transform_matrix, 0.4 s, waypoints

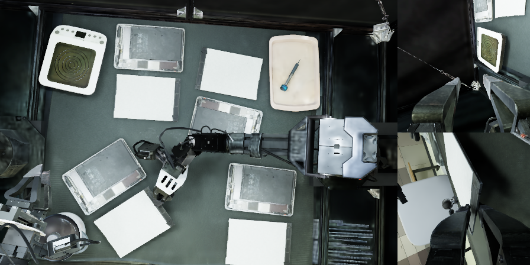R -131 55 52, -71 49 -51, 40 -31 -86, 7. L -36 268 255, 89 -20 -42, -41 9 -91, 28. Camera 6 -12 840, 7 -6 -100, 0 -100 6
right matrix: 0.576 0.405 -0.710 -0.131 0.817 -0.311 0.485 0.055 -0.024 -0.860 -0.510 0.052; gripper: 0.007
left matrix: -0.222 -0.407 0.886 -0.036 -0.975 0.093 -0.202 0.268 0.000 -0.909 -0.418 0.255; gripper: 0.028

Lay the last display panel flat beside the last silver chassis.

right matrix: 0.564 0.521 -0.640 -0.129 0.826 -0.362 0.433 0.051 -0.006 -0.773 -0.634 0.034; gripper: 0.003
left matrix: -0.222 -0.408 0.886 -0.036 -0.975 0.093 -0.201 0.268 -0.001 -0.908 -0.419 0.255; gripper: 0.029
